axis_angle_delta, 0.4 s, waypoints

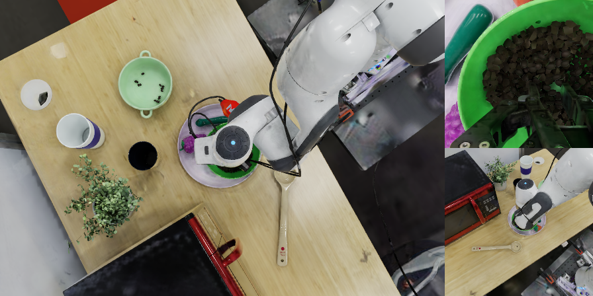R 477 20 30, 0 0 -100, -20 98 -1, 30. Camera 534 69 1169, -4 -6 -100, -80 60 0

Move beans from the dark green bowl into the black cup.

position: 0.1 0.0 0.1; gripper: 1.3
